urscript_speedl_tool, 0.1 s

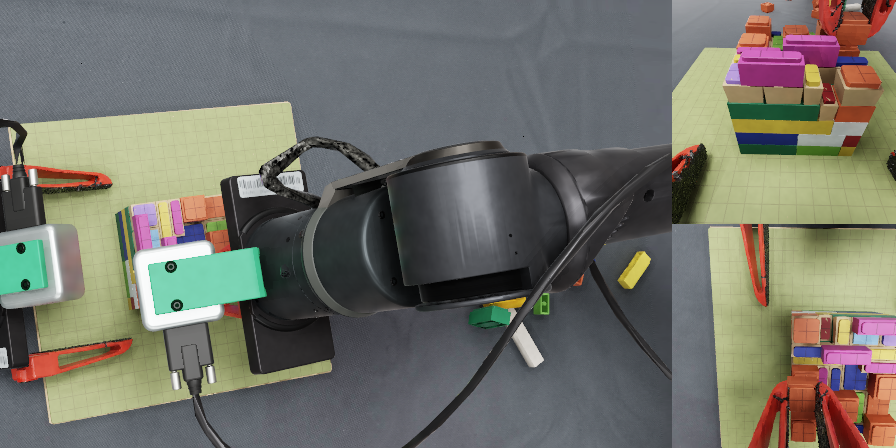R 195 633 45, -21 98 -3, -18 -1 98, 14. L 130 695 60, 93 34 15, 16 0 -99, 98. Camera 704, 39 91 12, 92 -39 0

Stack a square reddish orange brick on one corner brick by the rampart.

speedl(in_tool([0.008, 0.012, 0.014, 0.00, 0.00, 0.00]), a=5) # right
rq_move(255) # right
speedl(in_tool([0.000, 0.000, 0.000, 0.00, 0.00, 0.00]), a=5) # left
rq_move(0) # left
